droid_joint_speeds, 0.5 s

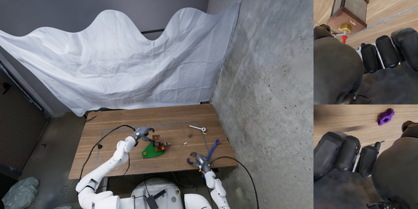R joints -106 -34 21 -119 -22 4 4, 375 -319 53, 23 44 -87, -88 48 1, 53, tips -75 -135 221, -75 -201 222, -31 -144 124, -10 -148 121, 4 -149 111. L joints 26 46 40 -138 22 44 -38, 494 -4 265, -2 -50 -87, 100 2 -4, 74, tips -62 120 229, -62 208 230, -23 143 133, -4 147 129, 11 154 118. Camera -90 -40 1311, 67 -1 -75, -6 -100 -3

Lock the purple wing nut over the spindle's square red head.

[0.10, -0.01, -0.12, 0.19, -0.07, 0.08, -0.10, 0.46, 0.000, 0.000, 0.000, 0.000, 0.000, 0.000, 0.000, 0.000, 0.000, 0.000, 0.000, 0.000, 0.000, 0.000, 0.000, 0.00, 0.00, 0.00, 0.00, 0.00, 0.00, 0.00, 0.19, 0.000, 0.000, 0.000, 0.000, 0.000, 0.000, 0.000, 0.000, 0.000, 0.000, 0.000, 0.000, 0.000, 0.000, 0.000]
